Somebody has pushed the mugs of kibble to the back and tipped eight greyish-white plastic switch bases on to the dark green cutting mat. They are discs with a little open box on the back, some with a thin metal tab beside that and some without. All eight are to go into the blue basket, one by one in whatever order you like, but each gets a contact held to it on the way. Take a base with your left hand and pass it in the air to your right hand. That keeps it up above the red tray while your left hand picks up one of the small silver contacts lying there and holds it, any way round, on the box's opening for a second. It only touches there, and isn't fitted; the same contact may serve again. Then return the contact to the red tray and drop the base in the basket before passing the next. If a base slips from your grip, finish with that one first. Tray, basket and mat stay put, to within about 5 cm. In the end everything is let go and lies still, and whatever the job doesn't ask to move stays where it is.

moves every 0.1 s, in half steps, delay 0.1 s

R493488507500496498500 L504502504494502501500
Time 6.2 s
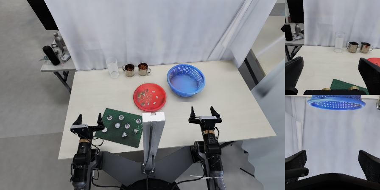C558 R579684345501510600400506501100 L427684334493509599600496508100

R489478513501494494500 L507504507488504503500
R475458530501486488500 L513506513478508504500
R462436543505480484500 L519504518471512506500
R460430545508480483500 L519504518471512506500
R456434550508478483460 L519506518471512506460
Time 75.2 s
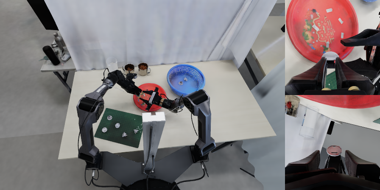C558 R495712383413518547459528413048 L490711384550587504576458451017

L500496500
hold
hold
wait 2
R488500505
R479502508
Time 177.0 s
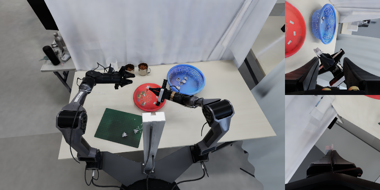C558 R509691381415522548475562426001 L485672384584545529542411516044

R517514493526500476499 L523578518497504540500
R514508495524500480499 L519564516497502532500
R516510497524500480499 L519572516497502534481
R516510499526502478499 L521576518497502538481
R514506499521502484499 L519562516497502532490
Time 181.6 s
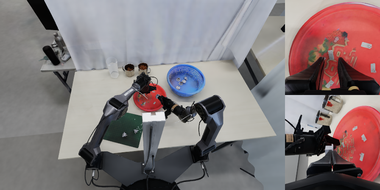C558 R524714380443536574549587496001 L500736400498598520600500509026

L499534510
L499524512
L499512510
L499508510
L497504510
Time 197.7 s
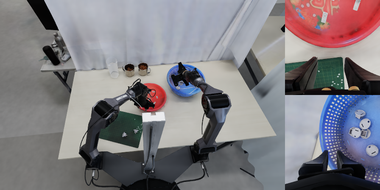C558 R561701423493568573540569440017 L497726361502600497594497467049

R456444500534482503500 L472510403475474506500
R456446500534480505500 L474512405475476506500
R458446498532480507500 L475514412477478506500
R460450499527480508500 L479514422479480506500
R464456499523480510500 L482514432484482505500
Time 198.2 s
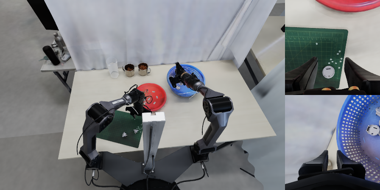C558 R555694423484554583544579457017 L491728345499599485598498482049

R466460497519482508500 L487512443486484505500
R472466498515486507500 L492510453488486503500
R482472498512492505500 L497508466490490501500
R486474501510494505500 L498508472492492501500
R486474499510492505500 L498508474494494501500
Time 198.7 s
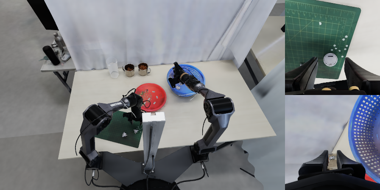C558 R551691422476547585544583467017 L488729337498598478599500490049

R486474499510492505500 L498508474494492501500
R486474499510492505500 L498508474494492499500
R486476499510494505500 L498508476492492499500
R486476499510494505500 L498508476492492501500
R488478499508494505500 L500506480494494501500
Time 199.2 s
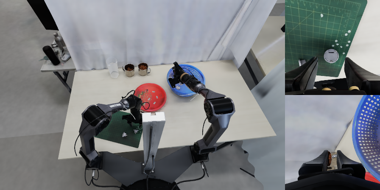C558 R549690422473544585544585470017 L487730334499597476600500493049

R490478501508496503500 L499506484496496500500
R492480501506496503500 L501504488
R492482499506496503500 L503504490
R492482499506496503500 L503504492
R494482499506498503500 L503504492
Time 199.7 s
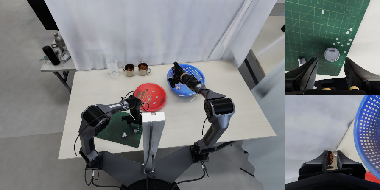C558 R549689422471543586544586472017 L487730333499597476600500494049

R494484499 L503502492
R496492500 L501502494
R498496500 L500502496
hold
hold
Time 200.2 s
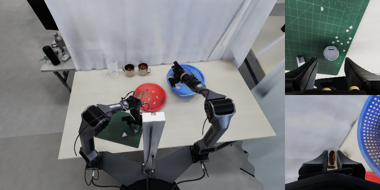C558 R548687422471541586543586474017 L487730332499597475600499495049

hold
L500520498498502502500
L501540494496502500500
L501550492
L499550492496504500500
L501536494
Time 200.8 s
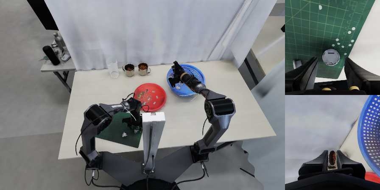C558 R548687422471541586543586474017 L487736331499596473600499494049

L501526494
L500516496
L498512498
L498508498
L498506498
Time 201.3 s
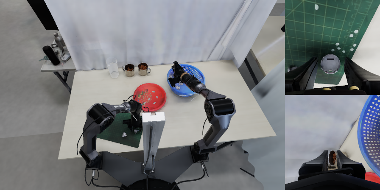C558 R548687422471541586543586474017 L487739330499596473600499493049

L498506498
L498506498
L498504498
hold
L500502500500500500460
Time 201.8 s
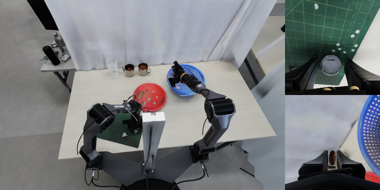C558 R548687422471541586543586474017 L487740330499596472600499493049

L500502500500500500460
L500476504500500500465
L499452506500500500468
L501430508504506494468
L505418512511512489468
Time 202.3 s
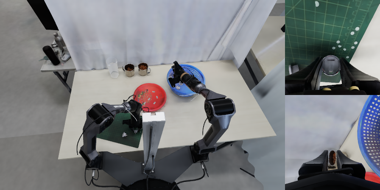C558 R548687422471541586543586474017 L487736330499596472600498492032

L507426513520520482490
L509436513524528476490
L507444509526532474490
L507450507526534472490
R491500483498492502500 L511450507529532470490
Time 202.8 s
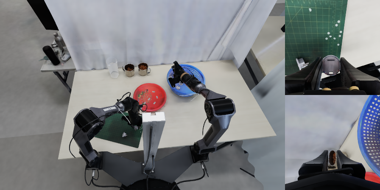C558 R548687422471541586543586474017 L489724331510598484596486474032

R483498464498486504500 L515448507527532470490
R471496441495478508500 L513452507524528472490
R464496427495472510500 L511456507522526474490
R462496425493472511500 L509462507520522478490
R461496420493470511500 L509462509520520478490
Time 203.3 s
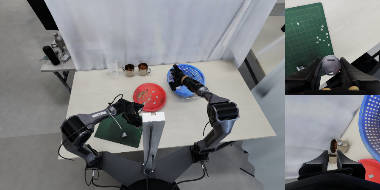C558 R544686412459541581543587477017 L491717330525597494585475453032

R463494421493470513500 L509462509520520478490
R463496421493470513500 L507462509520518478490
R463496419493470511500 L507462509520518478490
R461496416493470511500 L507460509520520478490
R463496419491470511500 L509460511520520478490
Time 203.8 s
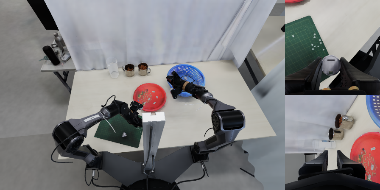C558 R536685396440540569540590482017 L493711330538593500573470438032

R463496419491470511500 L509460509520520478490
R463496417491470511500 L509460509520520478490
R465498419491470511500 L507460509520518480490
R465498419491470511500 L507460509520518478490
R465498417491470511500 L507458507520518478490
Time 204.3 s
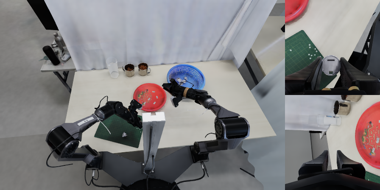C558 R527683378422537551535593487017 L495704331552585503556468424032

R465496419491472511500 L507460507520520478490
R463496417491470511500 L507458507520520478490
R461496414491470511500 L508458505518520477490
R461496414491470511500 L506460501518520479490
R461496414491468511500 L506460499516522479490
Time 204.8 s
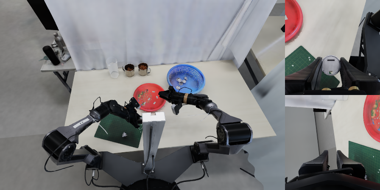C558 R520681362411532534530595490017 L496698332565576506541472413033

R461496412491468511500 L506460497518522479490
R463496415491468509500 L506460497516522479490
R463496415491470509500 L506460497516522477490
R466498423491472509500 L506462497516520479490
R472498431491476509500 L506464495514518481490
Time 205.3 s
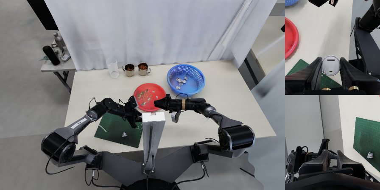C558 R513680345404526513525596492017 L498692333575566504524478406033

R477498444493480507500 L504468494511516485490
R483496462496486506500 L502474496507512489490
R486496471497490506500 L502472496509512487490
R488496475498492504500 L504470496509512487490
R488498475498492504500 L504470498509514485490
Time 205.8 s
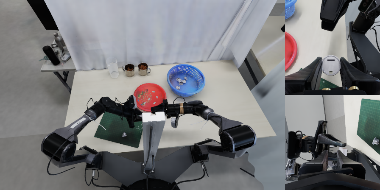C558 R509679337403523503523597492017 L499688332580560501514483403033

R490498477498492504500 L504470498509514487490
R490498481496492504500 L504472498509512487490
R493498485498494504500 L504476500505508490490
R497500492 L506474503507510489490
R498500496 L506472503507512487490
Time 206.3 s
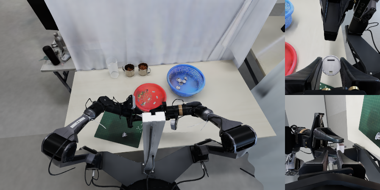C558 R508679333402522499522597492017 L499686332583555498507487401033

L506472503507510489490
L504476502505506490490
L502482502503504494490
L500484502
L500486502
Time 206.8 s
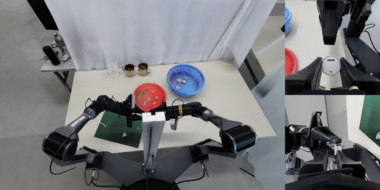C558 R507679333402521498521597492017 L500684332585552497502490401033

L502486502
L502490502
L500494502
L500496500
hold
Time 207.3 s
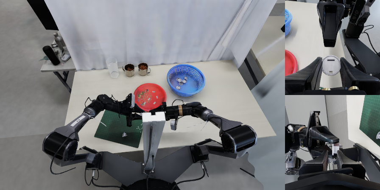C558 R507679333402521498521597492017 L500682332586551496501490401033

hold
hold
R488508497505502506500
R480514496509504511500
R478516498513506513500
R482514504513508511500
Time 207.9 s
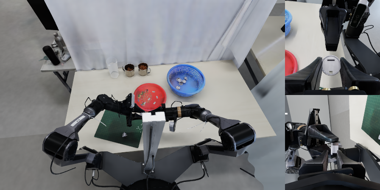C558 R505680332401516499516599495017 L500682332586551496501490400033

R484510505509506509500
R484508505508504505500
R484506503506502504500
R486506501
R488506501
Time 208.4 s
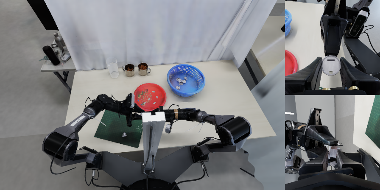C558 R501682332401511502511599500017 L500682332586551496501490400033

R490504501
R494504501
R498504504
R500504504
R499504506
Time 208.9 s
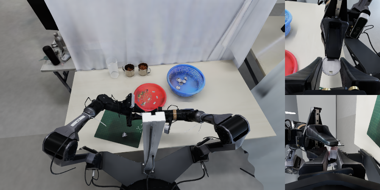C558 R500682331401510502510599500017 L500682332586551496501490400033

R500504504
R500504504
R500504504500502500482
R498502504500502500482
R500504504500502500486
R500504502498500498486
R500504502498500498486
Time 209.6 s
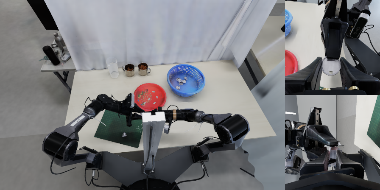C558 R500682332401510502510600500015 L499682332586551496501491400033

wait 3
R500502502500500500514
hold
R512502499502502498496
R520494496504500498488
R526496496506502497493
R522502496
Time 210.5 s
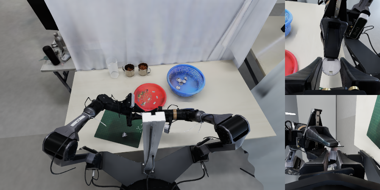C558 R501681332401511502511599501016 L500682332586550496501490401033

R522504498504502496500 L496502502
R524506498504504494500 L496504502
R525506494504502494500 L498504500
R523498490
R519492490504498500500
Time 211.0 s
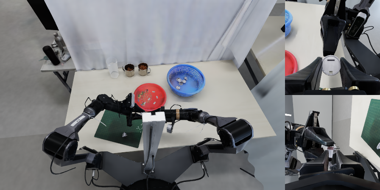C558 R505683333401515506515599503015 L500682332586550496502490401033

R511492487
R505490486
R503490486
R503490488
R503490488
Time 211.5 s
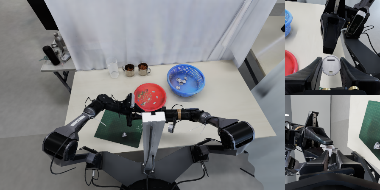C558 R507683333402516506517599504015 L500682332586551496501490401033

R501490488
R501492492
R500496496
hold
hold
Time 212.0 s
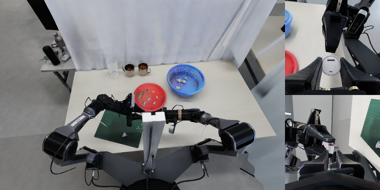C558 R507682332401515505515599505015 L500682332586551496501490400033

hold
R490496499494498501500
R482494500488496503500
R476494502484494503500
R477494506486496503500
R479494506490498503500
R479494508492498503500
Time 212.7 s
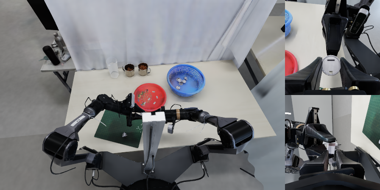C558 R504682331401514501514599497015 L500682332586551496501490400033

R477494508492498503500
R481496508494500503500
R485496509496502504500
R487498509
R489498507
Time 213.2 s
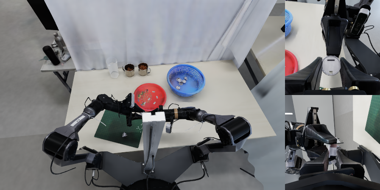C558 R502681331401513500513599493015 L500682332586551496502490400033

R491498507
R492498505
R492498505
R492498505
R493500507
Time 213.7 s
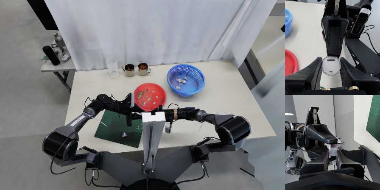C558 R501681331401512499512599493015 L500682332586551496502490400033

R497502508500500500484
R497502506500500498484
R499502506500502498495 L502496498
R502504504 L502494498
R500504504 L502494498
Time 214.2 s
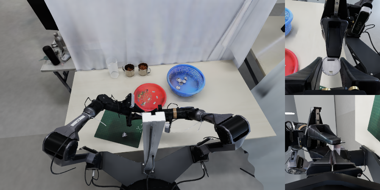C558 R500681332401511499511599493001 L499683333586552497502490400033

R500504504 L502494498
R502504504 L502494498
R500504504 L502494498
R500504502 L502496498
R500502502 L502496498
L502496498
L502496498
L502496498
L502496498
L502496498
L502496498500500498514
L500496498500500498513
L500496498500500500511
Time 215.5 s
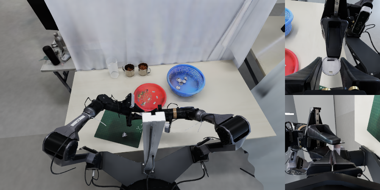C558 R500682332401514500513599493001 L500682332586550496502490401044

R502496498 L496502502
R530494499502510504499 L494506501
R558490499504520504499 L494510505
R574484502507532507499 L493512509
R572478506511538507499 L493510509
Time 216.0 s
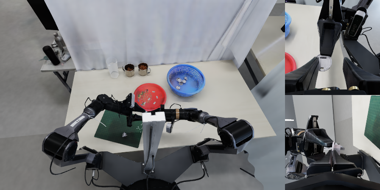C558 R507681334401513511512599494001 L500681331587550495500490401044

R551472518511540507499 L493508509
R533468533510542505499 L495506510
R514466543501538506499 L497506508
R502466546494534505499 L499504506
R494466548485532507499 L500502504
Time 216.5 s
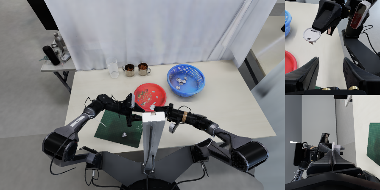C558 R514675341408510539508599494001 L500682332586551496501491400044

R492460549483530509499
R492462549477530510499
R492464549473530510499
R490466549469530511499 L482490500502498500500
R490468547465528511499 L462480501
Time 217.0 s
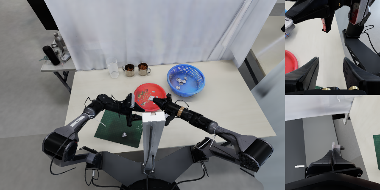C558 R512669352419514557500597476001 L499682333586551497502491400044

R490474545463526511499 L457484506502494504500
R490480545461524509499 L463492509499494508500
R490484541461522509499 L484518527493488513500
R491484539461520511499 L500538542488482519500
R492488525473514508499 L505538541489484517500
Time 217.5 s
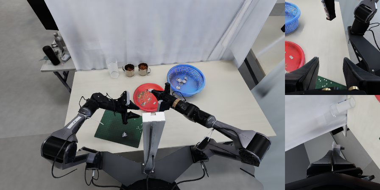C558 R511665362430527566488587451001 L493683337582557502511488401044

R492488523473514510499 L510546547490480519500
R492488525471514510499 L512550549490478521500
R492488523475512508499 L513544541492482519500
R492488525473510510499 L512548547492478521480
R492490527471510512499 L514552553492476523480
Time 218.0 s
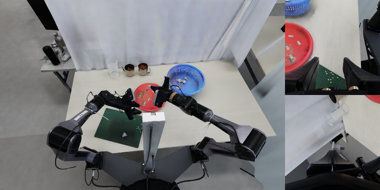C558 R510664367436538567477573436001 L494693346572569509527484405035

R492490523477508508499 L512542545494480520490
R494490526477508510499 L510546549494478520500
R495490530473510510499 L512550553494476522500
R498490528479508508499 L512542545494480518500
R498490528477508510499 L512546549494478520500
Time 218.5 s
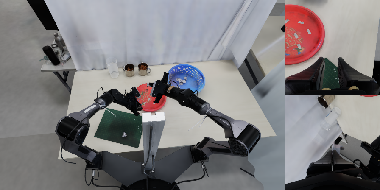C558 R508664371437547562467556424001 L496705356558580515545483412025

R497492532473508510499 L514550553494476524500
R498492528477508508499 L514540547494480520500
R496492528475506510499 L512544549496478522500
R495492530473508514499 L514548553494476522500
R498492528477506512499 L514540545496480518500
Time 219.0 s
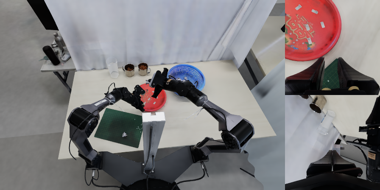C558 R507663376437555555459536416001 L497715366543589517560486421025

R498492528475506514499 L514544549494478520500
R497494530473504516499 L516546554494476522500
R498494528477504514499 L514538545494480520500
R496494528477502516499 L510544543492480521500
R496494528475500516499 L510546543492480523500
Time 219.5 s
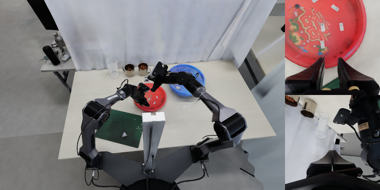C558 R505663381433558545453513413001 L499725376527595519574493433025

R498494526479500514499 L511540537492480519500
R496494528477498516499 L510534529494484518500
R495496532472498520499 L508528525495486516500
R495496538468494525499 L509516515497492510500
R495496536468494525499 L506506504499496506500
